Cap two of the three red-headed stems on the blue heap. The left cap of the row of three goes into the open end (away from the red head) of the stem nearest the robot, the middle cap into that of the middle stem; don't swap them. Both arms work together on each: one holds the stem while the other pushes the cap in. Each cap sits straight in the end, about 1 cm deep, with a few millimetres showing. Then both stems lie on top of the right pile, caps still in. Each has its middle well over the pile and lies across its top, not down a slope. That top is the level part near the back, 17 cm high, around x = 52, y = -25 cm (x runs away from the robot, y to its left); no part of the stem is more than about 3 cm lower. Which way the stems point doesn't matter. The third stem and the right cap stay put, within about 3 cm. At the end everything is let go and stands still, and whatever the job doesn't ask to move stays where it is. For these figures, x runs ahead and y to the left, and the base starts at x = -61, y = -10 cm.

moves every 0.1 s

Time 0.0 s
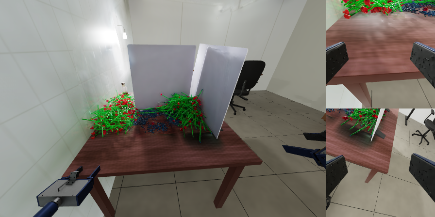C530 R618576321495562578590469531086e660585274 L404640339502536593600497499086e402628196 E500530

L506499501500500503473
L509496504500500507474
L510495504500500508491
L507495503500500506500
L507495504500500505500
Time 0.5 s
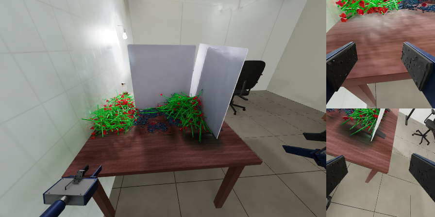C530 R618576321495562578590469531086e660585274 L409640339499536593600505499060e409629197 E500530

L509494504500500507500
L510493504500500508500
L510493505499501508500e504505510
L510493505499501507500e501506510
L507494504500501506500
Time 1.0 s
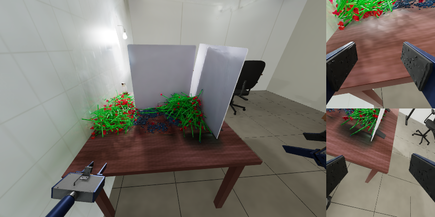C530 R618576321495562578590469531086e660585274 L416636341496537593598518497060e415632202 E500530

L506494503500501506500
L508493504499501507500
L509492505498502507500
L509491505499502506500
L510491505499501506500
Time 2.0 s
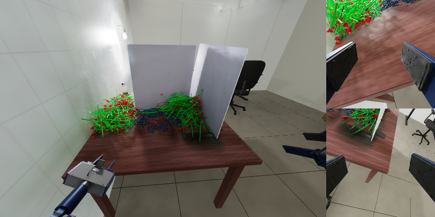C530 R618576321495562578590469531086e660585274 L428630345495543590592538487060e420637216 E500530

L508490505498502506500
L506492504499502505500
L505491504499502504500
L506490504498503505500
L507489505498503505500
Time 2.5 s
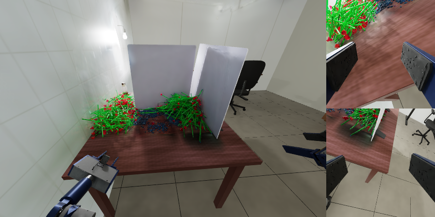C530 R618576321495562578590469531086e660585274 L433626346497546589587545480060e425638226 E500530

L508489505498503505500
L508489505497503506500
L504492504498502504500
L504491504499503503500
L506490504497504505500
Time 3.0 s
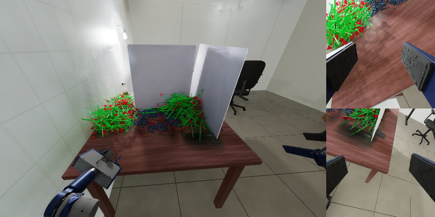C530 R618576321495562578590469531086e660585274 L437621348499550586582550472060e430638237 E500530

L507489505497504505500e520494523
L507488505497504504500e521492521
L507489504497504504500
L503492503499502503500
L503493503498502503500
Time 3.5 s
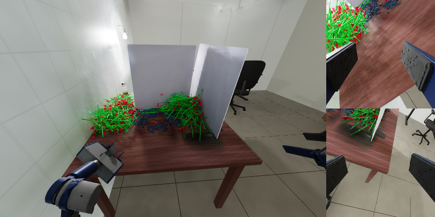C530 R618576321495562578590469531086e660585274 L442617349502555584576554463060e438635248 E500530

L506492504496504504500
L507488505497505504500e518488524
L506488505497505504500e519486522
L506491504497504503500
L506490503496505503500
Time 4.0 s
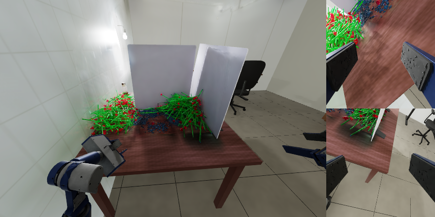C530 R618576321495562578590469531086e660585274 L446612351506561579568556452060e446629259 E500530

L506490503495506503500
L507489505496506503500
L507489504496506503500
L503493503498503502500
L504493503497504502500
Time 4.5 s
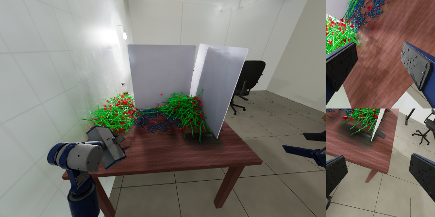C530 R618576321495562578590469531086e660585274 L451608352512567573559555441060e451621271 E500530

L507492502495508503500
L508489503495509502500
L504492503496505502500
L506493502496507501500
L509494501493511501500
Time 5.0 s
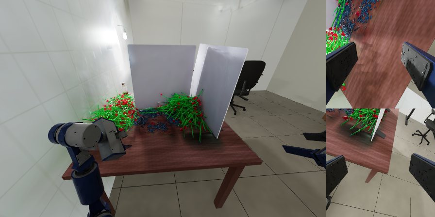C530 R618576321495562578590469531086e660585274 L456604352521575563546550426060e455612280 E500530

L507494502495509501500
L507496500495510500500
L509499498492514499500
L509502497493515498500
L507506496494514497500
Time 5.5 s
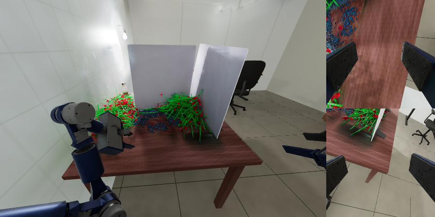C530 R618576321495562578590469531086e660585274 L462604351536581546526539412060e456603288 E500530

L503505497496508498500
L502506497498506497500
L502511496497507496500
L502512495497508497500
L501510496498507497500
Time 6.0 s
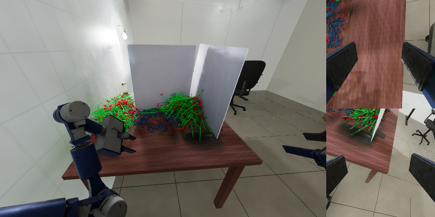C530 R618576321495562578590469531086e660585274 L464609348548581535513533406060e455603288 E500530

L500510497498504497500
L499510497499504497500
L499510497499504498500
L499509497499503498500e501502497
L499508497499502498500
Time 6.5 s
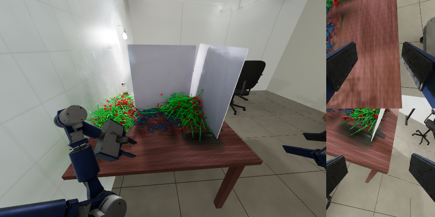C530 R618576321495562578590469531086e660585274 L465614346554579529507530405060e454605287 E500530

L499507498499502498500
L499507498499502498500
L499507498500502498500
L498506499
L498505500499501499500
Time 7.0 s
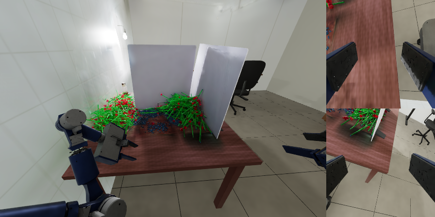C530 R618576321495562578590469531086e660585274 L466618344558577525504528404060e454607286 E500530

L498504499
L498504499500501500500
L498504500
L498504500500500499500
L498505500
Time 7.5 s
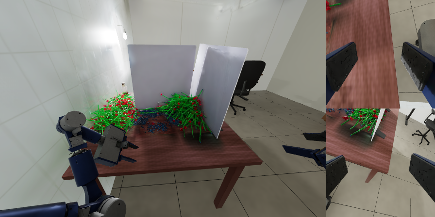C530 R618576321495562578590469531086e660585274 L466620343560576523502528404060e453608285 E500530

L498505500500501499500
L498504499
L498504499500500499500
L498504500
L498504500500501499500
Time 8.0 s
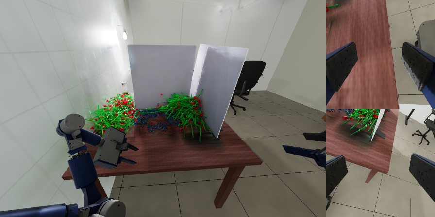C530 R618576321495562578590469531086e660585274 L466622342563575522500528404060e453609284 E500530

L498504500
L497502501
L497501501
L498500501
L498500501
L497501501
L497501501
hold
R496497503499497501460
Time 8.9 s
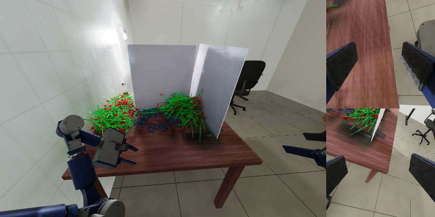C530 R618576321494562578590469532074e660585274 L466622342563574522500528404060e453609284 E500530

R492493506499494502460
R491492507499493503460
R493494506499495502464
R493494506499495502482
R491493507499493502494
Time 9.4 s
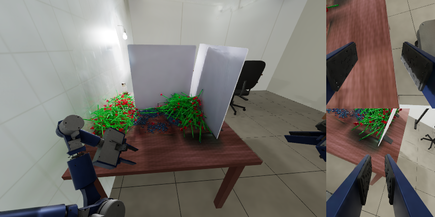C530 R614572324484563576587473541017e660585273 L466622342563575522500528404060e452609284 E500530

R491493508499493502500e497499505
R493494506499495502500e496499506
R492494506499495502500
R491493507499493502500
R491492507499493503500
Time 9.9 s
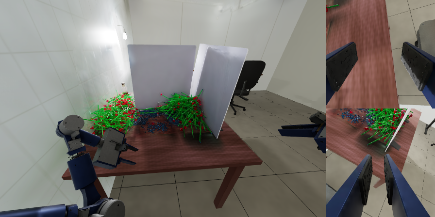C530 R610569328472563572582477552015e659584275 L466623342563575522500528404060e452609284 E500530

R493494506499495502500
R497497503
hold
hold
hold
R499500500500499501500e499501501
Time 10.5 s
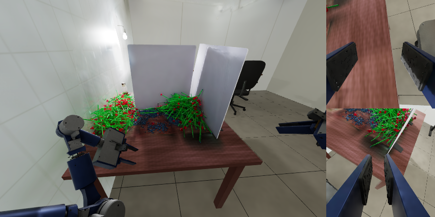C530 R608567330467563570580479556015e659583275 L466623342563575522500528404060e452609284 E500530

R495500501499498502500e497502503
R489500502498497503500e496502505
R484500504498495505500e493504507
R480499505497493506500e490506509
R474499505496492507500e488505512
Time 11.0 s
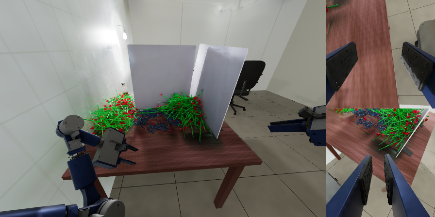C530 R600567331456563564576488564015e656585279 L466623342563575522500528404060e452609284 E500530

R469498506496490508500e486506514
R465498506495488509500e483506516
R460498505494488508500e481505517
R455498504494487508500e479502519
R451497503494485508500e477502520
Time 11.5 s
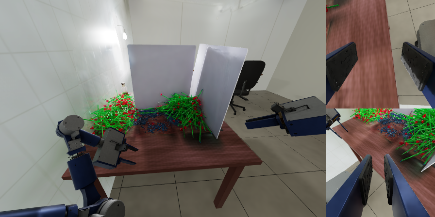C530 R581566335436561547562505578015e648587287 L466623342563575522500528404060e452609284 E500530

R448498501493485507500e475499521
R444499498492485505500e473497522
R441500495492484504500e471494522
R439502491493484502500e470492521
R438506488493484500500e469490520
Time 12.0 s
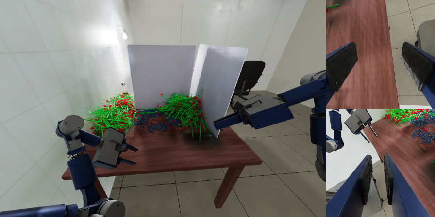C530 R547567333421559514534523591015e631584300 L466623342563575522500528404060e452609284 E500530

R438509484494485498500e468487519
R438514481494486495500e467485518
R441519478495486493500e466482517
R445524476497486491500e467480514
R450528475499488489500e467478512
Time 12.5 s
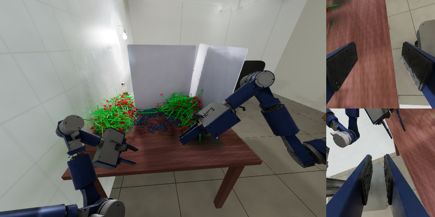C530 R515578322429569488513529595015e614575309 L466623342563575522500528404060e452609284 E500530

R456533476500489488500e468478510
R462537478501490487500e469478508
R469540481503492486500e470477506
R477542485505493485500e471477504
R485543490506494485500e473477502
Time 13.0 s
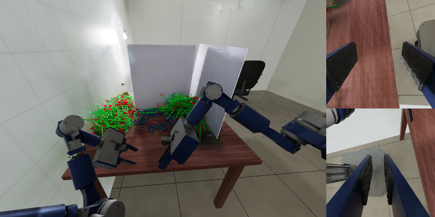C530 R498600313453586482505522597015e598562313 L466623342563575522500528404060e452609284 E500530

R491542495507494486500e475477500
R496539500508495486500e476478499
R501536505509497487500e477480498
R504531509509497488500e480482497
R506526511508497489500e481483496
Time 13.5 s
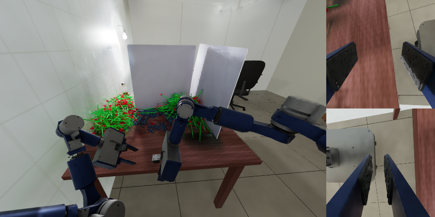C530 R498620315477597494501507600015e587552312 L466623342563575522500528404060e452609284 E500530

R506522512508498491500e484486496
R506517512507498492500e487488497
R506512511506498494500e490491497
R504508508505499496500e494494498
R502504504502500498500e496496499
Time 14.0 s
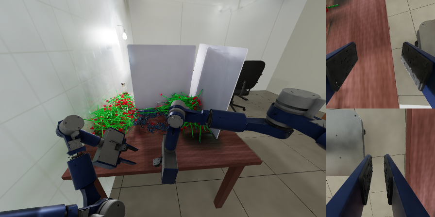C530 R502627321489599504499495600015e581546311 L466623342563575522500528404060e452609284 E500530

Re499499500
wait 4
B505501499
B510502499
B515502499
B518503499
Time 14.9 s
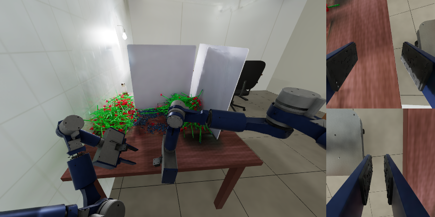C529 R501627323489599505500495600015e580546312 L465622344563575521500528404060e452609286 E500530

B519503499
B519504499
B519504498
B519504498
B519504498
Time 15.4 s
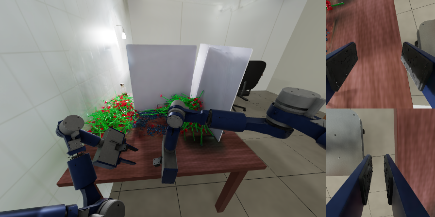C529 R497629320489599505499495600015e576548309 L461624341563575522500528404060e447611283 E500530

B519504499
B518504499
B518504498
B518504498
B519503498
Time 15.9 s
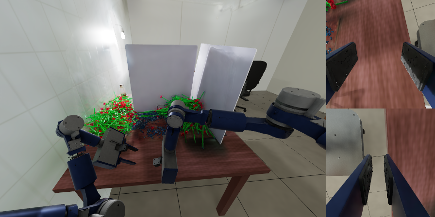C529 R501624326490599505500495600015e580543315 L465619347563575521499528404060e451606289 E500530

B519503499
B519503499
B519504499
B519504498
B519504498
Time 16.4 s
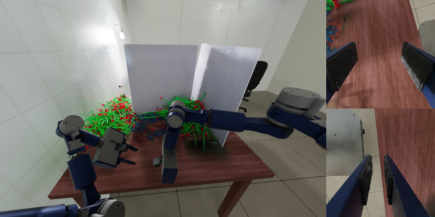C529 R500625323489599505499495600015e579543313 L464620344563575522500528404060e451607286 E500530

B519504498
B519504499
B519504499
B519504499
B519504498
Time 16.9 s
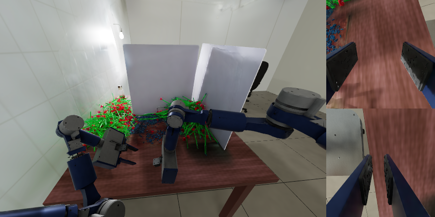C529 R501626323490599505502495600015e579544310 L465621345564575520498528404060e450608287 E500530

B519504498
B519504498
B519503498
B518503499
B518503499
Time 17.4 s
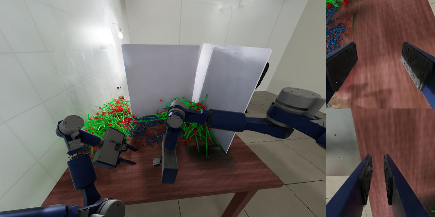C529 R501627325489599505499495600015e580545315 L465622346563575522501528404060e452609287 E500530

B518504499
B519504498
B519504498
B519504498
B519504499
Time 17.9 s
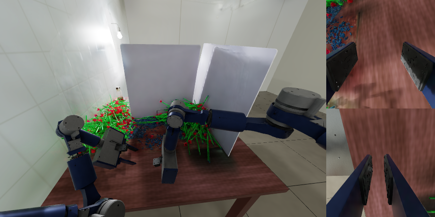C530 R499631319489599505499495600015e577550309 L462627340563575522500528404060e449614282 E500530

B519504499
B519504499
B519504498
B519504498
B519503498
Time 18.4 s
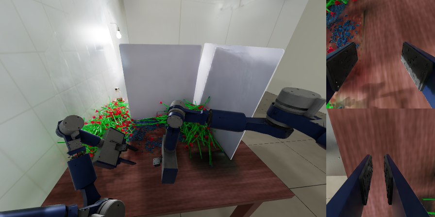C529 R500627323489599505499495600015e578545313 L463622344563575522500528404060e450609286 E500530

B519503499
B519503499
B519504498
B518504498
B518504498
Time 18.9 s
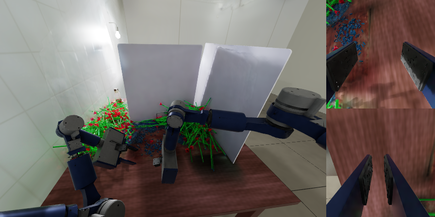C529 R500627323490599505500495600015e579545312 L464622345563575521499528404060e450609287 E500530

B518504498
B519504499
B519504499
B519504499
B519504498
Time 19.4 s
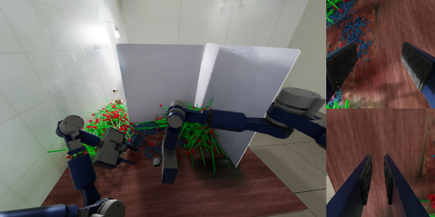C529 R500627324490599505500495600015e579546313 L464622345563575521499528404060e450609287 E500530

B519504498
B519504498
B519503498
B519503499
B519503499
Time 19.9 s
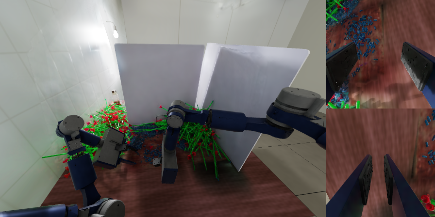C529 R502628324489599505499495600015e581546314 L466623345563575522500528404060e452610287 E500530

B519504499
B519504498
B519504498
B518504498
B518504499
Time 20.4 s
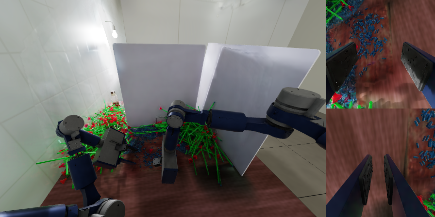C529 R500627322489599505500495600015e579545311 L464622344563575521500528404060e450609285 E500530

B518504499
B519504499
B519504498
B519504498
B519504498
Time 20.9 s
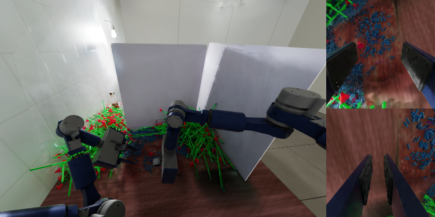C529 R497629323489599505499495600015e576548313 L461624344563575522500528404060e448611286 E500530

B519504499
B519503499
B519503499
B519503498
B519504498
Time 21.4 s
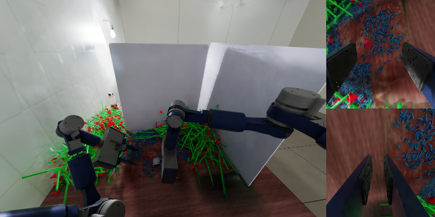C529 R500625322490599505500495600015e579544311 L464621343563575521499528404060e450607285 E500530

B519504498
B519504499
B519504499
B518504499
B518504498
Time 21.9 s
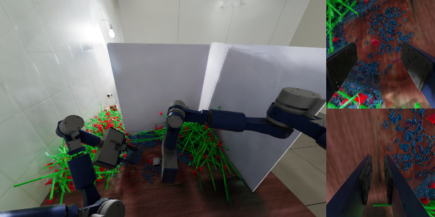C531 R500631321489599505499495600015e579550311 L464627342563575522500528404060e450613284 E500530

B518504498
B519504498
B519504498
B519504499
B519504499
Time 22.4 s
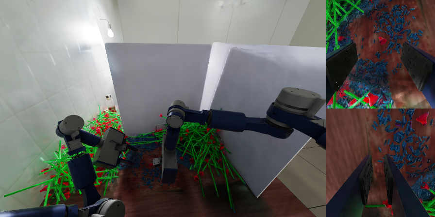C529 R495631325490599505500495600015e574550313 L459626346563575521499528404060e445613288 E500530

B519504499
B519503498
B519503498
B519503498
B519504499
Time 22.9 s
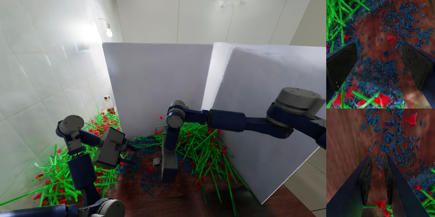C530 R501628323489599505499495600015e579547313 L464623344563575522500528404060e451610286 E500530

B519504499
B518504499
B518504498
B518504498
B519504498
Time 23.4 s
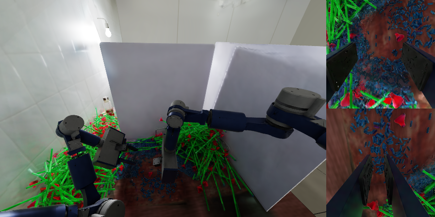C528 R502629324489599505499495600015e581547314 L466624345563575522500528404060e453611287 E500530

B519504498
B519504499
B519504499
B519504499
B519504498
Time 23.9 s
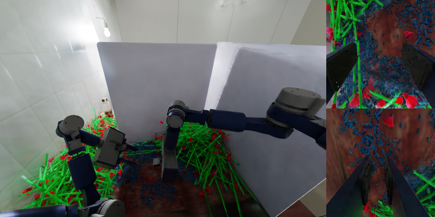C529 R497628324489599505499495600015e575546314 L460623345563575522500528404060e447610287 E500530

B519504498
B519504498
B519503499
B519503499
B518503499
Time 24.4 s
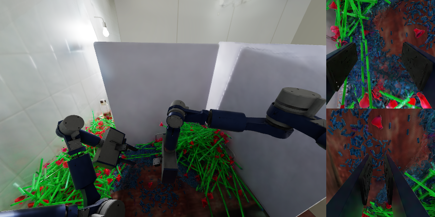C529 R499628322489599505500495600015e578547311 L463624343563575521500528404060e450610285 E500530

B518504498
B518504498
B519504498
B519504498
B519504499
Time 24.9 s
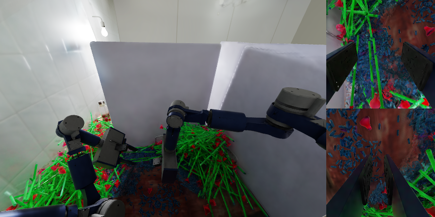C529 R500626322490599505500495600015e579545311 L464622344563575521499528404060e450609285 E500530

B519504499
B519504499
B519504498
B519504498
B519504498
